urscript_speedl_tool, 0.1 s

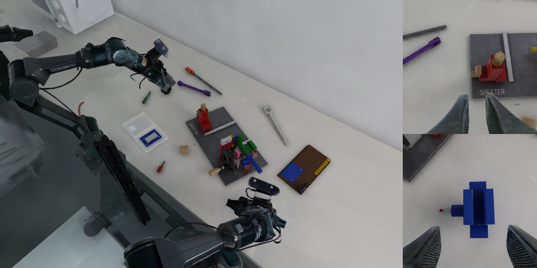R 160 784 286, 16 86 48, 93 4 -38, 59. L -110 648 697, 59 76 27, 47 -4 -88, 17. Camera 907, 0 81 58, 100 0 0

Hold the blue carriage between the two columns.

speedl(in_tool([0.003, 0.005, -0.003, 0.00, 0.02, 0.03]), a=5) # right
rq_move(102) # right
speedl(in_tool([0.000, 0.000, 0.000, 0.00, 0.00, 0.00]), a=5) # left
rq_move(211) # left
